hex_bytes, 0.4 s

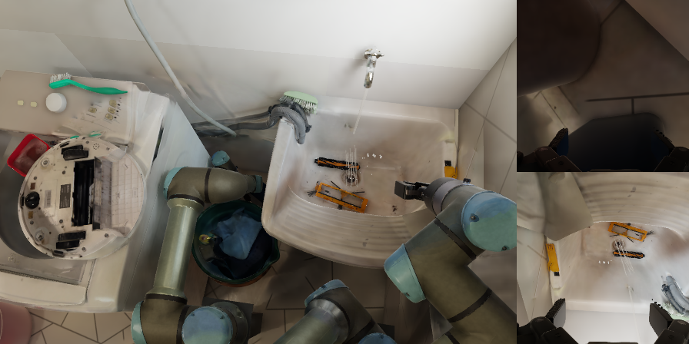R 278 781 253, 6 88 46, -99 -1 13, 88. L -261 1725 544, 22 94 -27, -55 34 76, 87. Camera 1929, -10 93 36, 99 11 0

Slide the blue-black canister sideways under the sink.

8008008008008008000006AD7B48DC8C76ECA03009
